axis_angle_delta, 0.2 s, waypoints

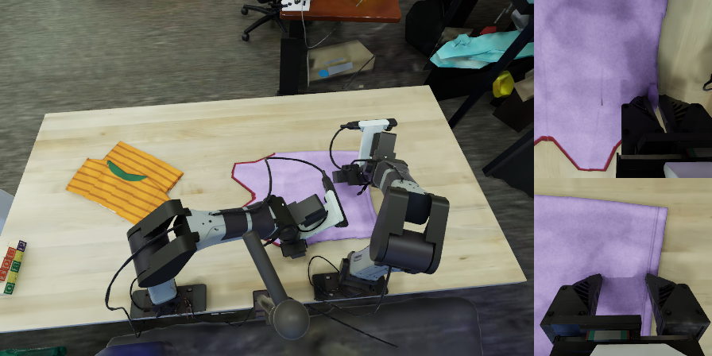R 325 -326 17, 45 3 -89, 3 -100 -1, 69. L 122 -115 24, 4 -24 -97, -99 -13 -1, 11. Camera -112 -20 851, 48 -3 -87, -8 -100 -1

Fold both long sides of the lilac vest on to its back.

right position: 0.7 -0.4 -0.2; rotation: -0.30 -0.91 -0.27 1.6; gripper: 6.9
left position: 0.0 0.0 0.0; rotation: -0.28 0.10 -0.96 0.1; gripper: 0.0
